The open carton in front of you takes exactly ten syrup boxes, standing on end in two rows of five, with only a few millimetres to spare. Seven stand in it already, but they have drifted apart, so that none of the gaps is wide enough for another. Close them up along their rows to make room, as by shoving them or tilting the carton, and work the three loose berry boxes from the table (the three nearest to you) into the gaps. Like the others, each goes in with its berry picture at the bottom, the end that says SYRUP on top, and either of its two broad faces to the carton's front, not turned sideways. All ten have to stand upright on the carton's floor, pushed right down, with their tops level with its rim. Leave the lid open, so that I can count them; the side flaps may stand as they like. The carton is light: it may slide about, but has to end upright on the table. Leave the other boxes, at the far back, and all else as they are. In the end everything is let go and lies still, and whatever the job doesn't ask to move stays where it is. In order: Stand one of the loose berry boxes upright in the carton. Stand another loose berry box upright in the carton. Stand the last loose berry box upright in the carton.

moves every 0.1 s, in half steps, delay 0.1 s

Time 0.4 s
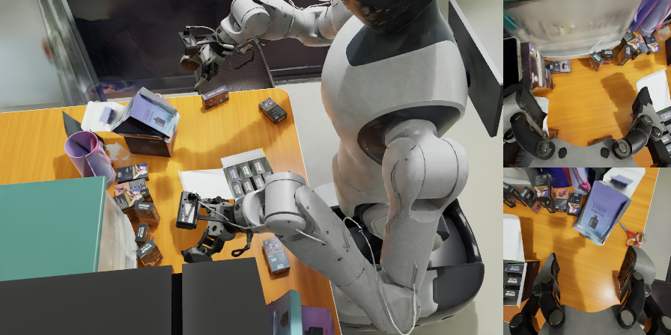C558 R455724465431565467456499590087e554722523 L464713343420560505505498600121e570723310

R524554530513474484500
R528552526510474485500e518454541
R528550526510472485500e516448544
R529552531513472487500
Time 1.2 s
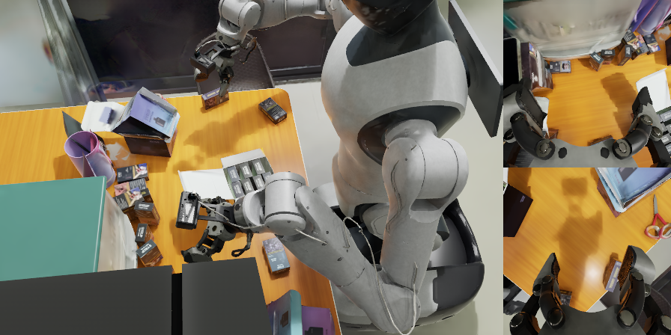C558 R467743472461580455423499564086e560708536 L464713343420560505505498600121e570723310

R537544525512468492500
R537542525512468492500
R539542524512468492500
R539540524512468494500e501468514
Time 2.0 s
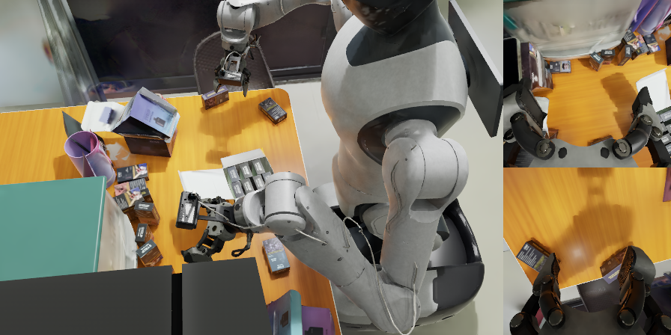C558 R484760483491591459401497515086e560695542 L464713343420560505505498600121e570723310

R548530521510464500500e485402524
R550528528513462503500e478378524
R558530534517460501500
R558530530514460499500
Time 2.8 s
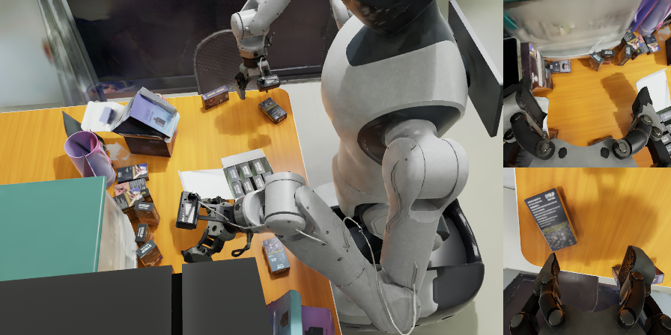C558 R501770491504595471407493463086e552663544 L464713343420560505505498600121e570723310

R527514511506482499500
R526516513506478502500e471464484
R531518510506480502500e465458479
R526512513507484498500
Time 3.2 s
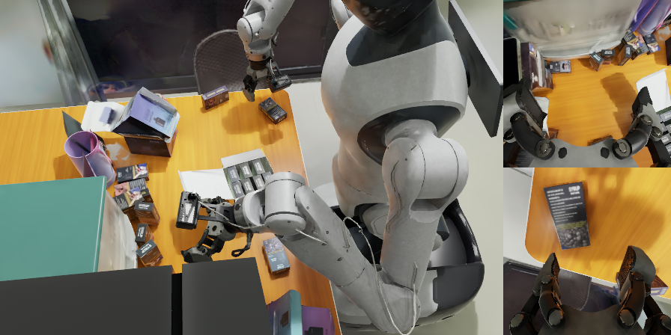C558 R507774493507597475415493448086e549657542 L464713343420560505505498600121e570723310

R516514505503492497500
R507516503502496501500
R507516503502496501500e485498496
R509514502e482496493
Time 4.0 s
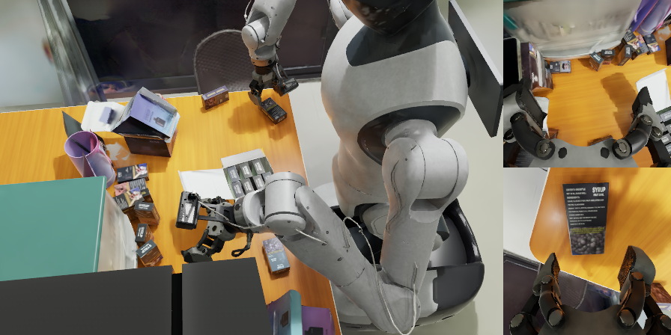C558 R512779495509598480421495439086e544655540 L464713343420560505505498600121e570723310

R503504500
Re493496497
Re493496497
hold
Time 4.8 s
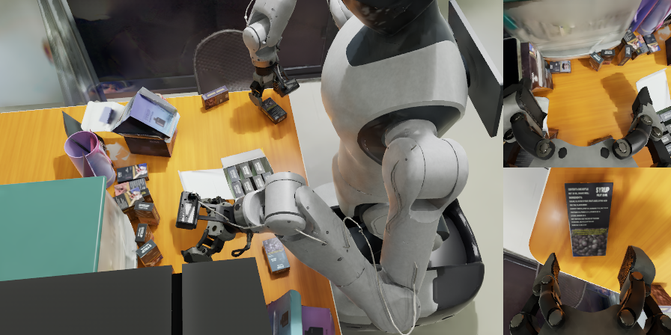C558 R512781495509598481422495438086e543656540 L465714344422563505505499600115e568720307

R507534495498504499500 L512478520483508470460e429328378
R507534495 L514480509477508471461e433306399
R504526498 L513480506477510471473
R506518499 L512480510480508471488
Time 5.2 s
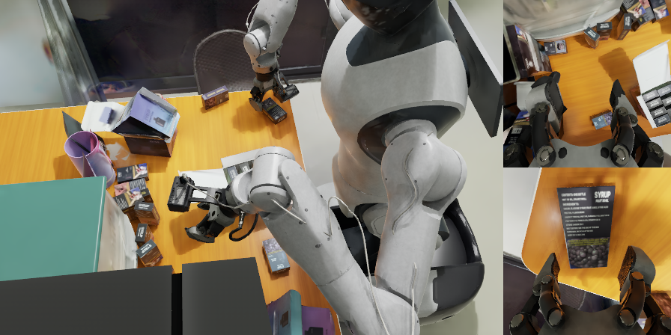C558 R513786494509598480421495439086e543662541 L470713349440580503513506599057e555692292

R502510501501502498460e488500496 L511478514483508470500e444354499
R500504500501502498460e488496496 L513478516483508470500
R499500502502500501460 L510478519483508470500
R499500502500500500460 L513482526486510470500
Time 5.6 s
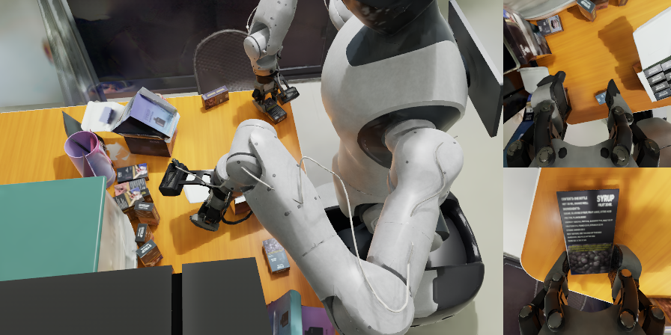C558 R513788494509598480420495440056e542663541 L475712354462593497522512597050e544666292

R497470503500500500460 L509484523489508473500
R496442505500500500460 L509488523493506474500
R490436497 L506490521494504479500
R479440485496510502490 L509492528496506476500
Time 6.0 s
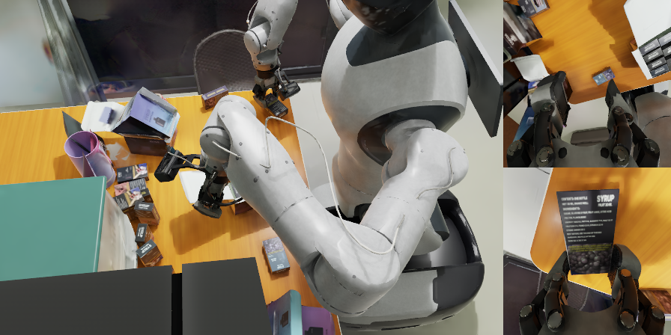C558 R514783494510597480420496440055e544659541 L478710359481598493530512595050e536650299

R474440471493518499490 L514494537500508472500
R478460480494512501490e498468490 L504494524498504483500
R479472478494512501490e493478489 L504498529501502483500e481468539
R480470471494518498490 L513502544507504472500e474468551
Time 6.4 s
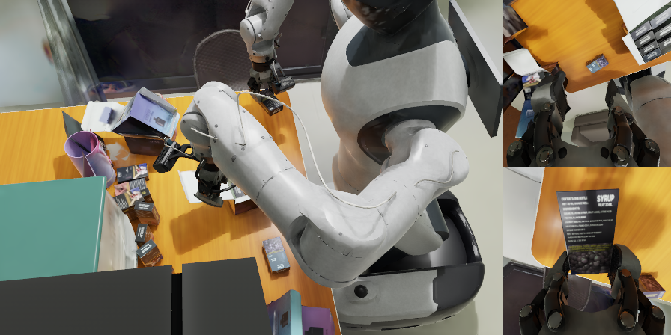C558 R510772490508597475415494448055e545651539 L480710365497600493536508593050e531641308

R476466463491520498490 L508504550510502475500
R475466461491520498490 L504506549515500479500
R473468463491520498490 L508514553520500478500
R473468463491518498490e489484491 L508518553521498481500e480510522
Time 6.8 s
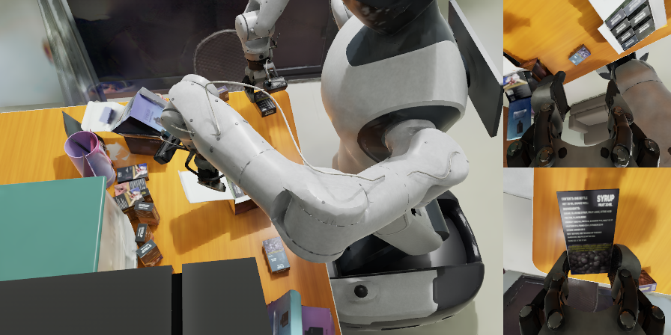C558 R505765482506595468407494464055e545649539 L483710377518598503538490592050e525639317

R475468464491518498490e487480487 L505518553524496483500e486508517
R477470468494518498490 L501518550526494487500
R479472465493518499490 L500522551529490490500
R478472464493518499490 L501524552530490491500
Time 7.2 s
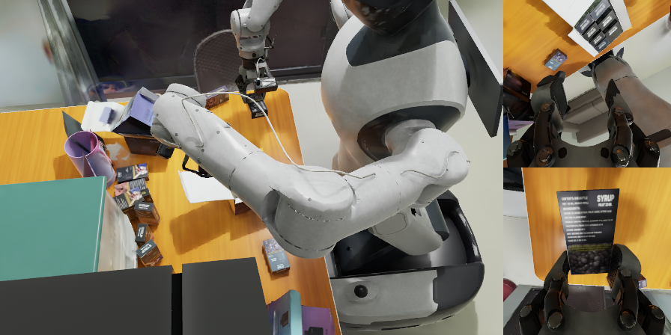C558 R501759476504593462403494476055e543647537 L484713387527594519534472590050e522642319

R479470465493518497490 L500522551532490492500e496532489
R478470467491518498490 L500522551532490492500e497532487
R478472470493518499490 L501526547532488492500
R480472468494516498490 L501526550532488492500
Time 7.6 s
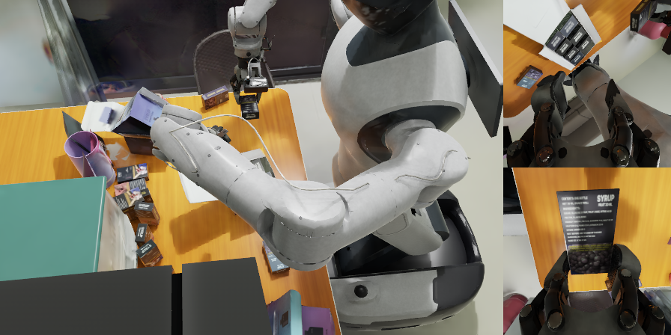C558 R496754468500590456401495491055e542645536 L483716398529586542526450583050e521649317

R480472468494516498490 L502524551532488492500
R480474471494516498490 L501522552533488494500
R480476471493516499490 L502524551533488494500
R480476471493516499490 L502524551532488492500
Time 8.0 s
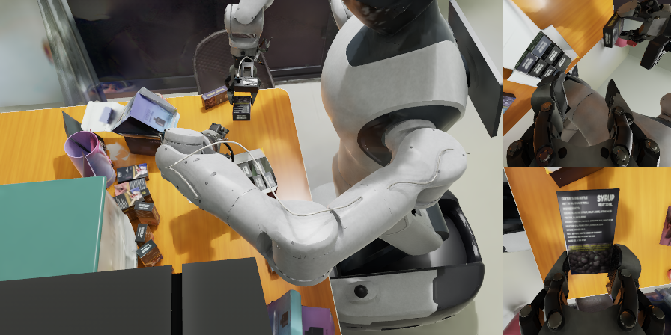C558 R491747461495587452400497506055e541643534 L482721411526570567516429568050e520660314

R487478474494514498490 L503524547529490493500
R488482480496510499490 L502520538526492493500e503558497
R490486484498508499490 L502516530521492494500e504552498
R495494491 L502512517513494497500
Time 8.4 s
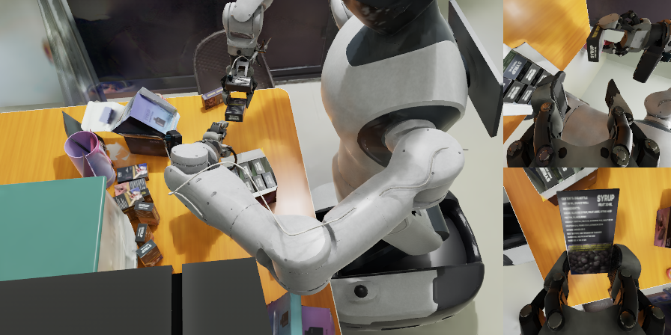C558 R488743456491585449401499515055e540642533 L482724420523554581509416553050e521670313

R497496495498502499490e500504503 L501508514510496498500
R498496493498504499490e502506504 L500506516510496498500
R495494493 L500510516510496498500
R498494493497502500490 L501508514510498498500
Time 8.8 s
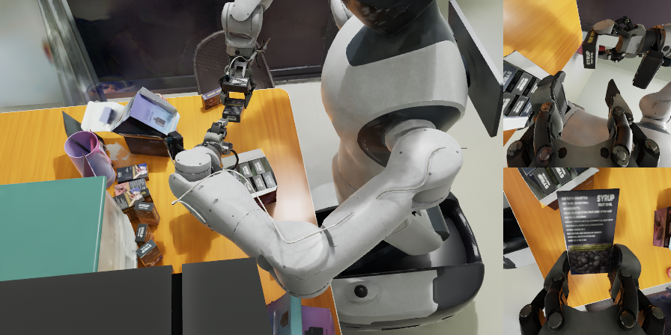C558 R487742455490585449402499518055e539642533 L482725423521547586507412547050e521675313

R497496495 L501508514508498496500
R497496495497504500490 L501508514507498498500
R495496493 L503508513508498499500
R497496495 L502506510507498498500
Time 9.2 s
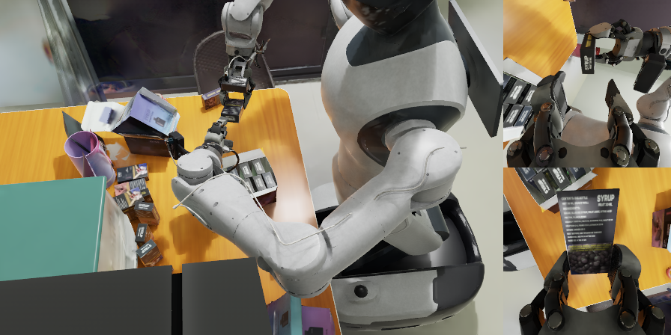C558 R487741454489584448402499520055e539642533 L482726425520542589506409542050e521678314

L501504506
hold
hold
hold
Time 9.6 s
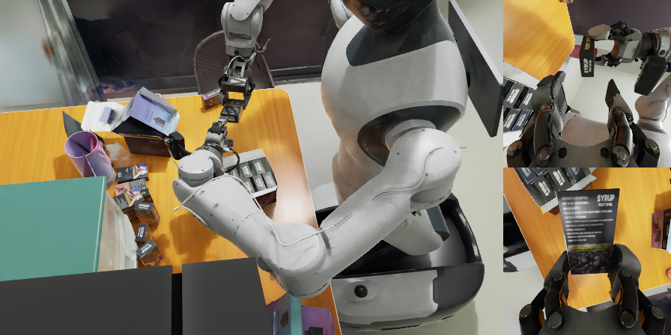C558 R487741453489584447402499520055e539642533 L482727426520540590505408540050e521679314

hold
L506510518
L511516534
L514520543
L514520540500500497500
L511520537
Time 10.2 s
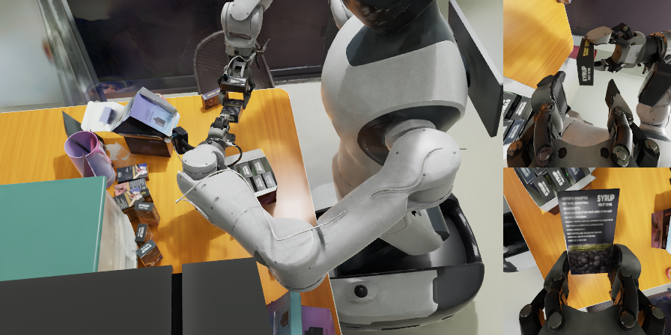C558 R487741453489584447402499520055e539642533 L483729432519539590504408539050e519681317

L511518534
L509516533
L509516530e496522520
L508514522e500520513
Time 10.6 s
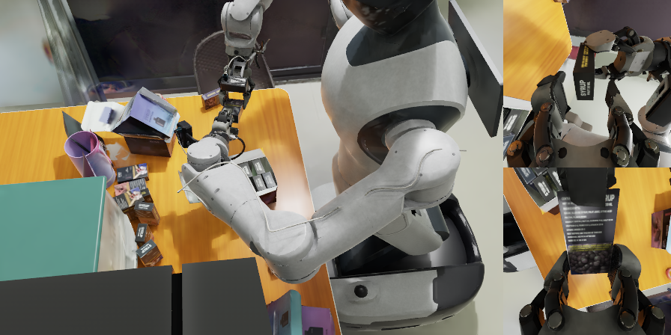C558 R487741453489584447402499520055e539642533 L485732440520539590503408539050e517684322

L504506514
L501502506500500500460
L499502502500500500460
L500502500500500500463
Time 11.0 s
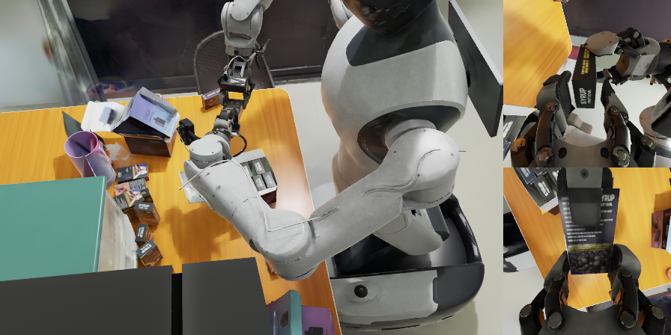C558 R486741453489584447402499520055e539642533 L486734443520539590503408539033e517686324

L500500503500500500473
R502500501500502500527 L500500503500500500473
R502500501500502500527 L502500501500500500473
R503500500500500500522
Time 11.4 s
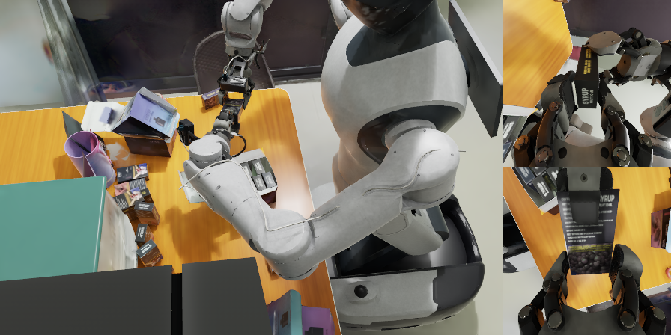C558 R486741453488584447402499521067e539642533 L486734443520539590503408539027e517686324

R500500500501500498506
hold
hold
hold
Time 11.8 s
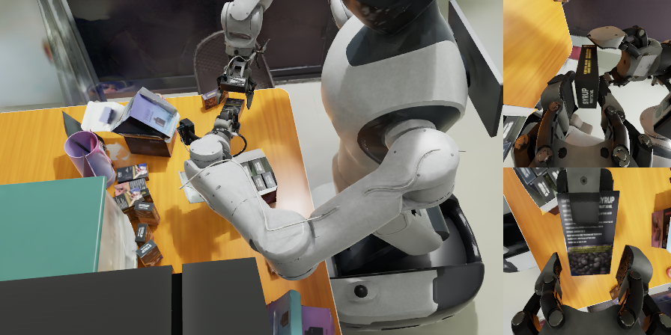C558 R487740453489584448402500521081e539641533 L486734443520539590503408539027e517686324

R502498501
R500496503 L498498499
R503472518 L506502489498508506490
R508450535497502500500 L514504480494516511490
R501440537496504505500 L510504475493518512490
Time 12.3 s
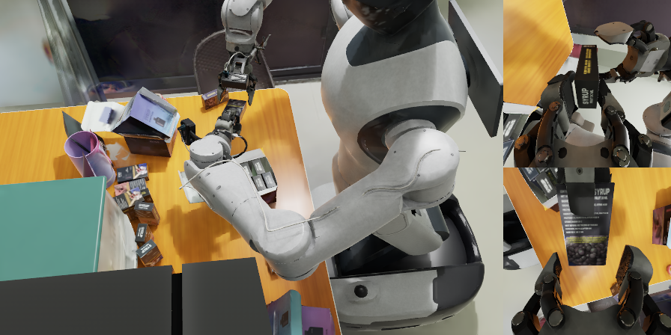C558 R488737456490585448402501520081e543641534 L488735442523541588507409540027e517686324

R497462542494510508479 L508500471493522515490
R494484549490516510479 L512504466490526518490
R495508547486520511487e566526523 L515504466489528520490
R493522546484522513500e553516514 L515504469489528517490
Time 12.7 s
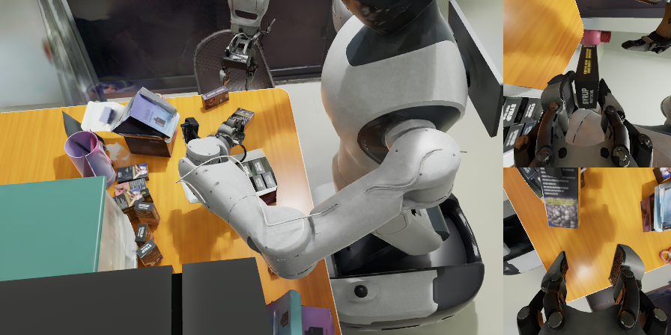C558 R487732466481581445404497529062e557643539 L492736435533548581523413543027e516682324

R497530542484522510500 L515504469489526517490
R496534546487522510500 L512504469490526518490
R495534547487522510500 L515502469490526518490e498486499
R495536550487522510500 L514502470490524518490e498488499
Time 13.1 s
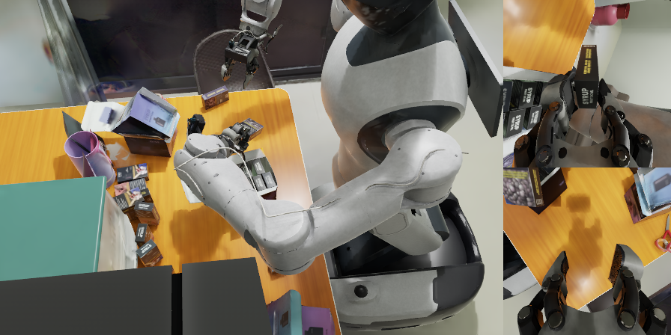C558 R486738474465572440410493544061e564644541 L496738428542558569541419542027e515678324

R495536550488522508500 L514500473493524515490
R498536550487524507500 L513502472492524516490
R498536547485524509500 L513502472490524515490
R498540547487522510500 L513500472490524515490
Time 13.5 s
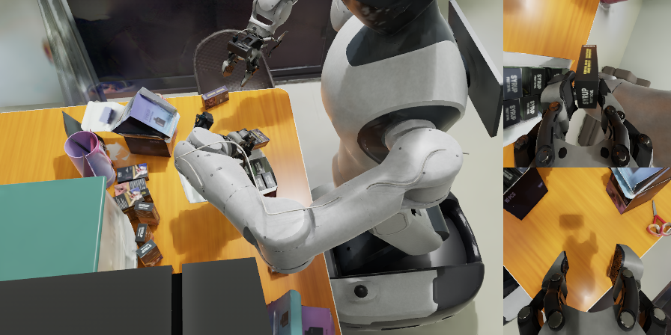C558 R484745484449562440420491559061e565646541 L500740422547567558557427538027e515676324

R498540547487522510500 L511502473492522516490
R499540546485522509500 L513502474493522515490
R499540546487520507500 L511502473493520512490
R499540546487522507500 L509502474491520514490
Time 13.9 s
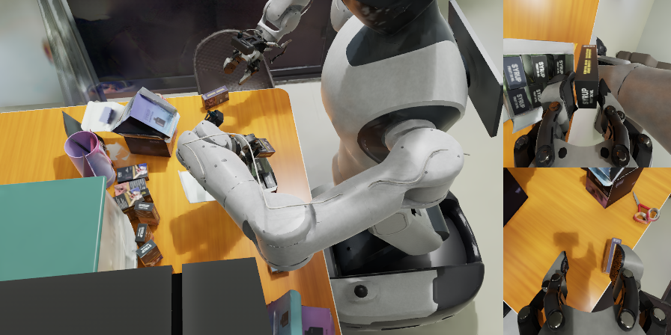C558 R483751493435551443431492572061e564652543 L503741417549574546569435532027e514672324

R496540546487522510500 L509502476491520514490
R497542544485520509500 L509500476493518512490
R500528526492512504500 L504498485497510507490
R501524521495512503500 L502498488498508506490
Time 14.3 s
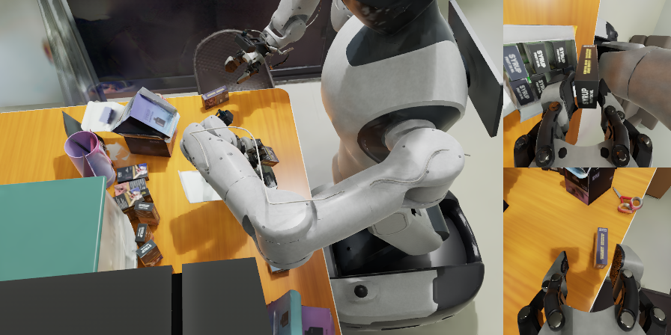C558 R481758502425541449442495581061e563659545 L506742413548579537577441526027e514670324

R495522525492514506500 L500500487497510507490e498470506
R498528524492512504500 L502500488497508507490e497466507
R499518514495508503500 L499498492495506506490
R497516507 L498498493496504505490
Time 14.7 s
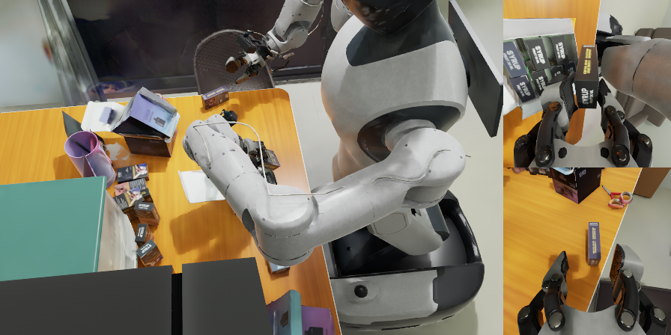C558 R481762506419536453449497586061e562665546 L507743411548581533580444522027e514666325

R495516503497502500500 L497498495499504504490
R493516502 L497498495
R493514502497504500500 L497496495497504503490
R493512502 L497496495e499478507
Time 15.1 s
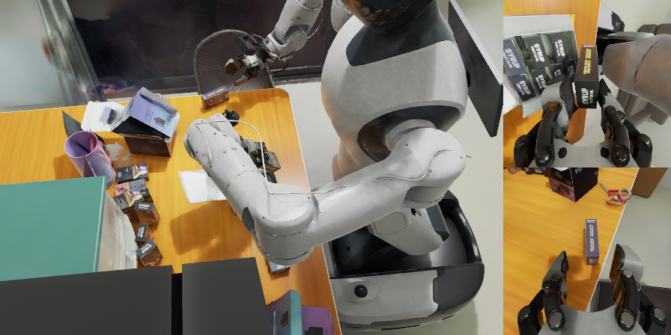C558 R480765508418535455451498587061e561669546 L508743409547582531581446521027e514665325

R494510501499502502500 L497498497e499476507
R493510502 L497498495499502504490
R494508501499502502500 L498498496
R497504500 L495496496
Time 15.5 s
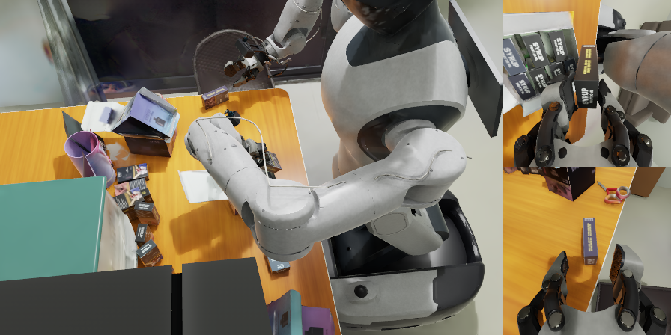C558 R479768508417534456452498588061e561672546 L508743409547583530582446520027e514663326

L494496498
L494496498
L494496498
L494496498
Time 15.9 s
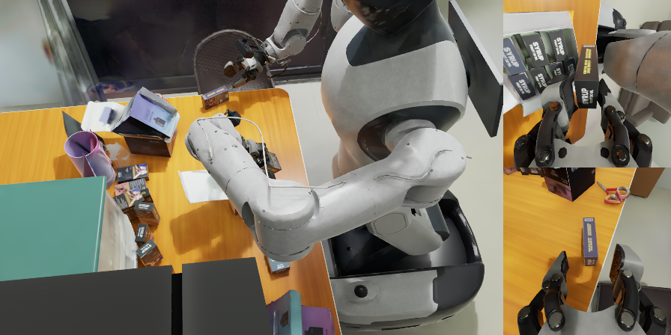C558 R478768508417534456453498588061e560673546 L508743409547583530582447520027e514663325

L496498499
hold
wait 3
R494512498 L504504498497502500490
R489524494 L507508495496502499490
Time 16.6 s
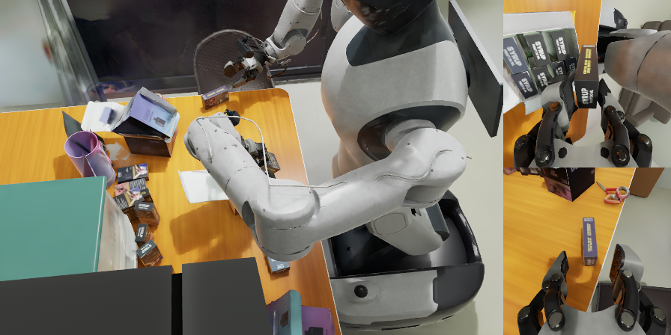C558 R478768508417534456453498588061e560673546 L507743409546584529583447520027e514662326

R486530491 L505516497
R486530491 L501522498
R485530490 L503524503
R485530490 L506524502
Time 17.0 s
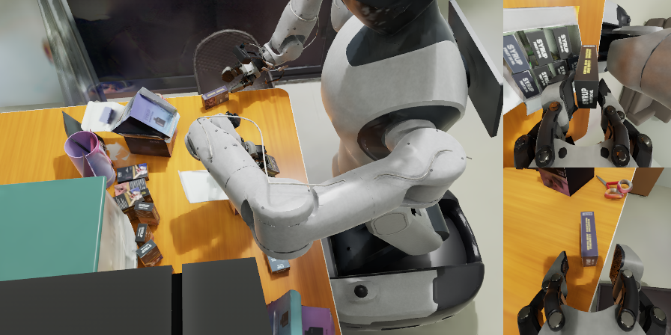C558 R476774507417534456453498588061e559680545 L507745408546585528583448520027e513663326

R485528490 L507516501
R485530490499502502500 L506512499
R488522493 L504508498
R492512494 L502508494e499498502
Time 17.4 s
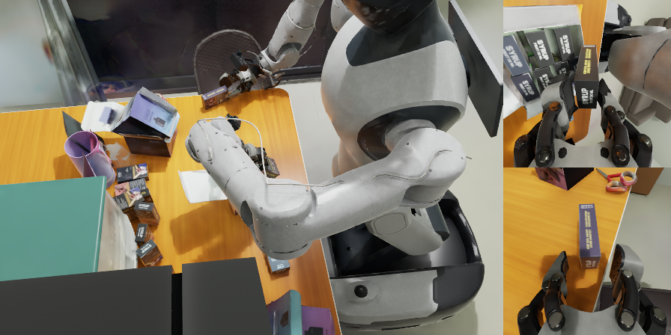C558 R474780506416534457454498589061e558686544 L507747408546584527583448520027e513664327

R494502498500500500460 L503508484e502496494
R497500497500498500460 L499508473
R497498497500498500460 L502506468496500502490
R498498499500500500471 L504506470496500505490
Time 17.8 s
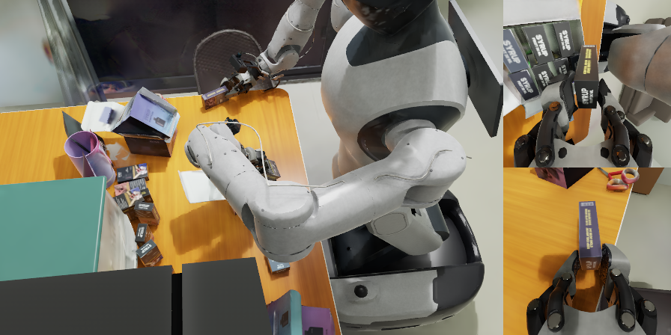C558 R473782505416533457454499589028e558687544 L508748405547584529583447519027e514663325

R509472505500500500474 L505506475495500506490
R521444509503498500474 L502506481493498505490
R521448512503498500474 L503506487493498505490
R523448501508492494490 L499506492491498511490
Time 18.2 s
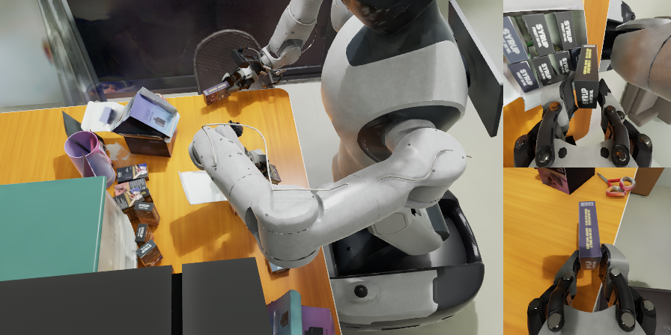C558 R475777506416534457453498588026e559682545 L508748402544586527584450520027e515662322

R526442487516484487490 L496504492486498517490
R513454493513488493490 L499504492490498512490
R508460491515486491490 L498506493490500512490
R515464479520480485490 L497506495486498517490
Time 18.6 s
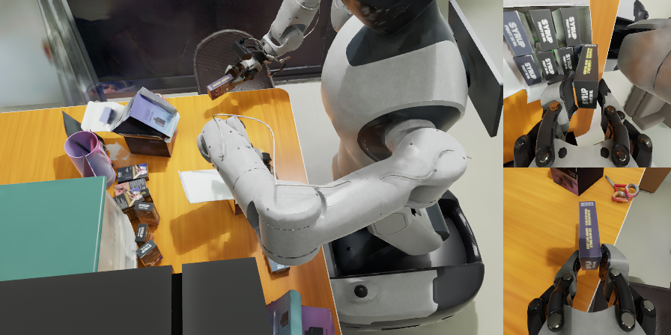C558 R479767505423544453446494584026e561667546 L508748402535591522588460525027e515658323

R510450475523478488490 L504508498481498523490
R511452473523478485490 L512510502480498528490
R511452473523478485490 L517518504479500526490e489492530
R510450475523476488490 L519526505478500524490e484500539
